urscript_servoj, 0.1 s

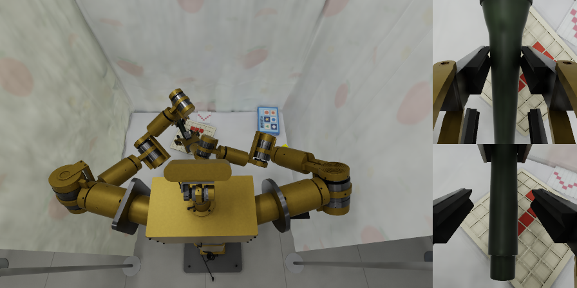R joints -44 112 33 -73 -10 85 51, 444 136 127, 68 32 -66, 42 -91 0, 66. L joints 21 111 -58 -55 -9 120 -77, 511 164 134, 23 12 -97, 43 -90 -1, 34. Camera -200 -48 1248, 46 0 -89, -1 -100 -1
servoj([-0.7722, 1.9472, 0.5697, -1.2725, -0.1810, 1.4759, 0.8985]) # right
rq_move(70) # right
servoj([0.3628, 1.9460, -1.0039, -0.9611, -0.1567, 2.0968, -1.3498]) # left
rq_move(160) # left

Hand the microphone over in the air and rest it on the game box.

servoj([-0.7788, 1.9539, 0.5650, -1.2687, -0.2003, 1.4756, 0.9095]) # right
rq_move(186) # right
rq_move(211) # left
